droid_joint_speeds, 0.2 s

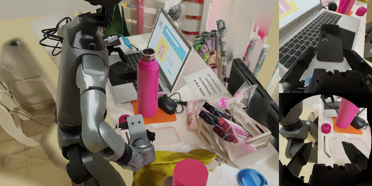R joints -3 -72 38 4 30 -44 56, 109 -140 52, -5 88 -47, 100 6 -1, 81. L joints 17 54 16 36 -37 -36 -86, 121 291 28, 45 -72 -53, -84 -54 2, 81. Camera -25 -949 917, 15 75 -64, 98 -19 0

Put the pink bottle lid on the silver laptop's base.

[0.00, 0.00, 0.00, -0.01, 0.00, 0.00, 0.00, 0.00, 0.04, 0.00, 0.01, -0.07, -0.01, 0.02, 0.02, 0.00]
